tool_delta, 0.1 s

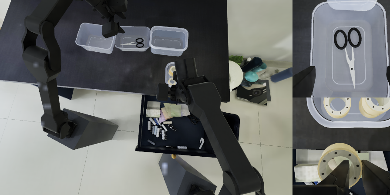R 134 579 149, 3 96 27, 100 -1 -7, 9. L -100 531 437, 48 88 3, -3 6 -100, 63. Camera 675, 0 98 22, 100 0 0

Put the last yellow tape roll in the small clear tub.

R555496528500497499491 L500500500500500500501
